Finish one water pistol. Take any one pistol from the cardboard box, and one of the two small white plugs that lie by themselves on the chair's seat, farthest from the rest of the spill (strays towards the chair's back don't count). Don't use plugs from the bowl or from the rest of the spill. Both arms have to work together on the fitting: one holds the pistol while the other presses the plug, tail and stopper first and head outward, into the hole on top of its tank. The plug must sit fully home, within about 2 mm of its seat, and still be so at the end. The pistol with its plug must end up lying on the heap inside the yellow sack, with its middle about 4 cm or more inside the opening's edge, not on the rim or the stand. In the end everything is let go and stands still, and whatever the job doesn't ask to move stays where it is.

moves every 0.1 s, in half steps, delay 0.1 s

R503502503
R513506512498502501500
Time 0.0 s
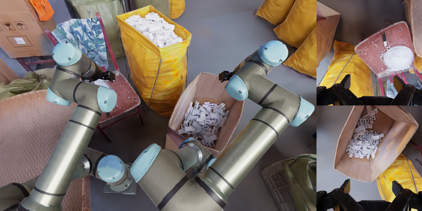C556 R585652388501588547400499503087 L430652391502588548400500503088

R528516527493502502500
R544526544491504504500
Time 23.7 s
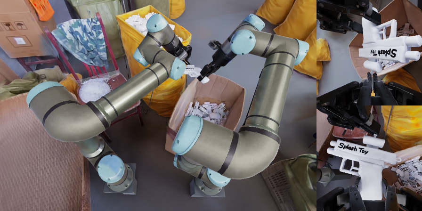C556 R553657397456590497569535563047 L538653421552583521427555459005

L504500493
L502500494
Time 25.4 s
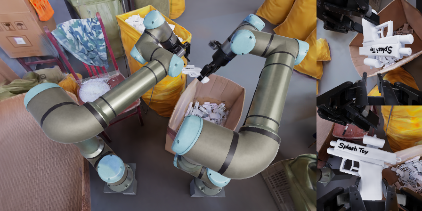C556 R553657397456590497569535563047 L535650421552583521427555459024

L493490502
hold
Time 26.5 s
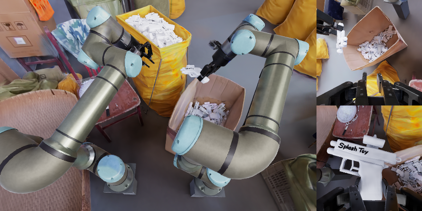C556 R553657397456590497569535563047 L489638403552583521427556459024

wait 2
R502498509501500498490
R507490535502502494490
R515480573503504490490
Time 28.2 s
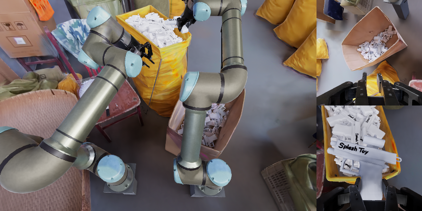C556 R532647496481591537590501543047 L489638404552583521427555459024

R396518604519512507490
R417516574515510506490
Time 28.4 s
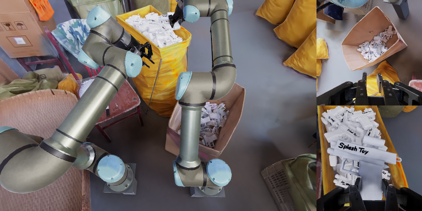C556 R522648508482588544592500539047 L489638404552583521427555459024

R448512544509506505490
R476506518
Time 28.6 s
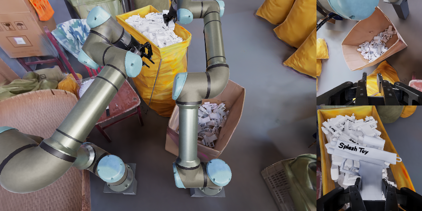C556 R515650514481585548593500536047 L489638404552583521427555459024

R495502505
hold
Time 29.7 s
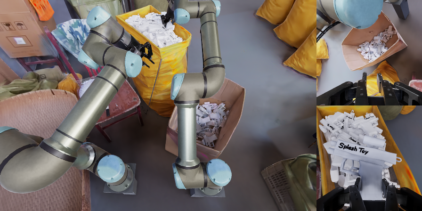C556 R513652515483588545594500535047 L489638404552583521427555459024

R501512496494500498490
R501510496494500498490
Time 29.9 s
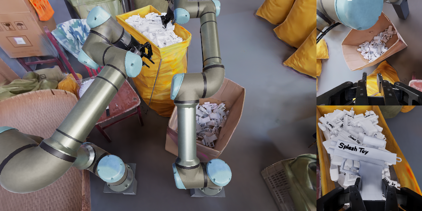C556 R514653514484588544594500535047 L489638404552583521427555459024

R501508496494500498490
R501506498
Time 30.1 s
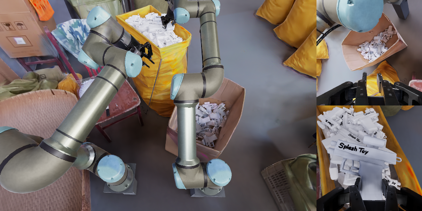C556 R514654514484589542594500535047 L489638404552583521427555459024

R500508500
R499506502
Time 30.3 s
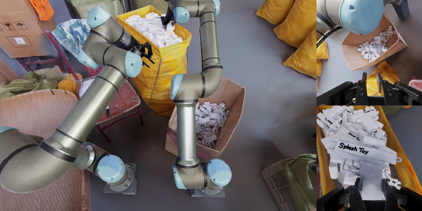C556 R514655514484590541594500535047 L489638404552583521427555459024

R499506502
R499496502
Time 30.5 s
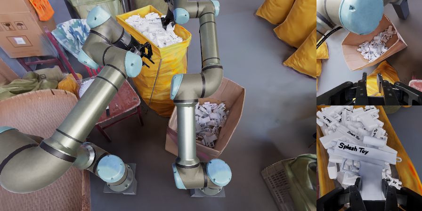C556 R514656514484590541594500535047 L489638404552583521427555459024

R499502502
hold
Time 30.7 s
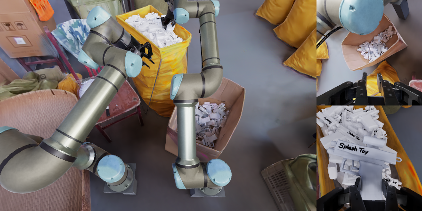C556 R514656514484590541594500535047 L489638404552583521427555459024

R499504502
R498496499
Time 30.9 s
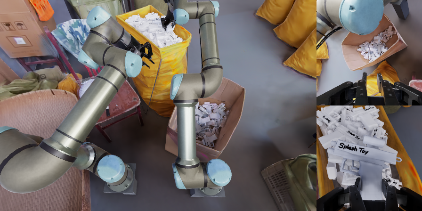C556 R514657514484590541594500535047 L489638404552583521427555459024

R498498499
R499506502
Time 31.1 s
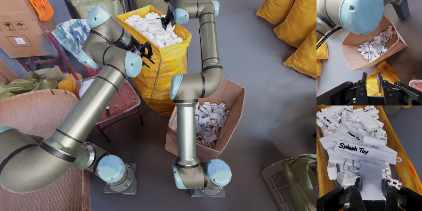C556 R513657515484590541594500535047 L489638404552583521427555459024

R499496502
hold
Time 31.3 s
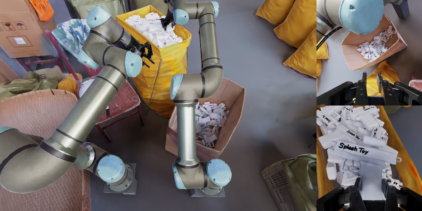C556 R513658515484590541594500535047 L489638404552583521427555459024

R499504502
R499506502
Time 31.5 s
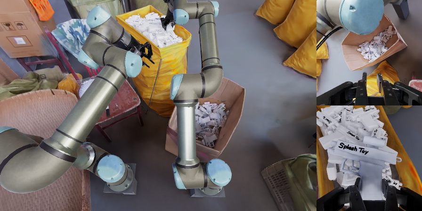C556 R513657515484590541594500535047 L489638404552583521427555459024

R499506502
R500502500500498500525
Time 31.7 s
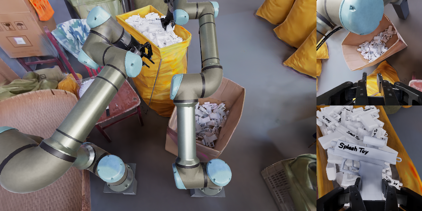C556 R513658515484590541594500535047 L489638404552583521427555459024

R500498500500498500525
R500496500500500500525
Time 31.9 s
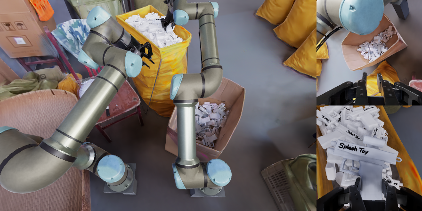C556 R513659515484590541593500535049 L489638404552583521427555459024

R500496500500500500520
R500502500500500500508
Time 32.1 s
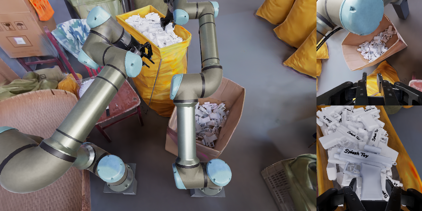C556 R513658515484590541594500535068 L489638404552583521427555459024

hold
hold
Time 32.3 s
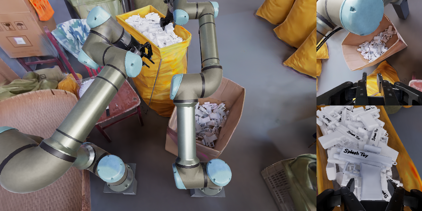C556 R513659515484590541593500536072 L489638404552583521427555459024

R501492498
R501496498
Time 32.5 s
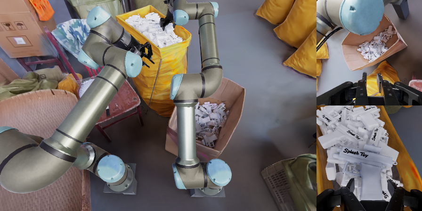C556 R513659515484590541593500536072 L489638404552583521427555459024

hold
hold
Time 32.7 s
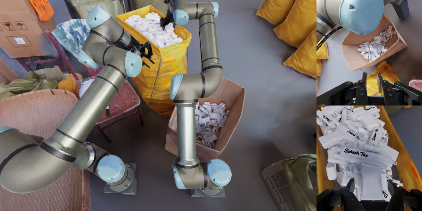C556 R513658515484590541593500536072 L489638404552583521427555459024

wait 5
R501486496
R505454483506500502500
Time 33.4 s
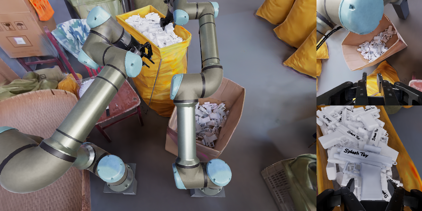C556 R513658515484590541593500536072 L489638404552583521427555459024

R510418463513500504500
R516402444517500507500
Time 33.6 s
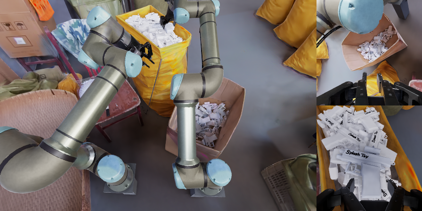C556 R514653513484589543593500536072 L489638404552583521427555459024

R514398437517500507500
R509430453511500505500
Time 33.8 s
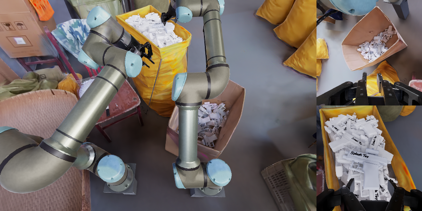C556 R515644508482586548593500536072 L489638404552583521427555459024

R503468476
R502492494
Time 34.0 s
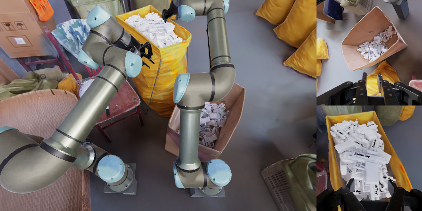C556 R516638504480584550593500536072 L489638404552583521427555459024

hold
hold
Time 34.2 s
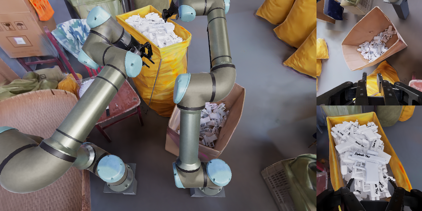C556 R516638504480584551593500536072 L489638404552583521427555459024

hold
hold
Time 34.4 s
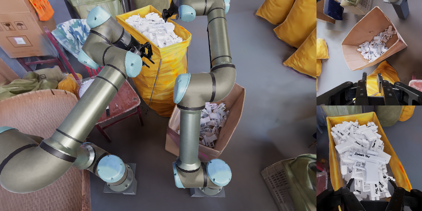C556 R516638504480584551593500536072 L489638404552583521427555459024

hold
hold
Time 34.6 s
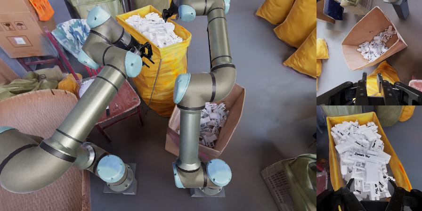C556 R516638504480584551593500536072 L489638404552583521427555459024

hold
hold
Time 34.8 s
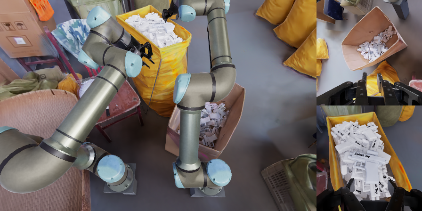C556 R516638504480584551593500536072 L489638404552583521427555459024

hold
hold
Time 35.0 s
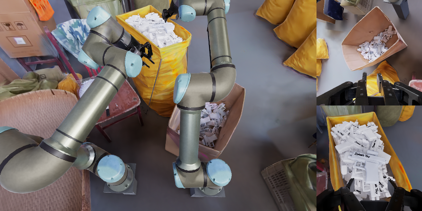C556 R516638504480584551593500536072 L489638404552583521427555459024

hold
hold
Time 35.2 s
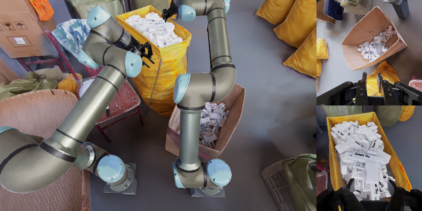C556 R516638504480584551593500536072 L489638404552583521427555459024

done
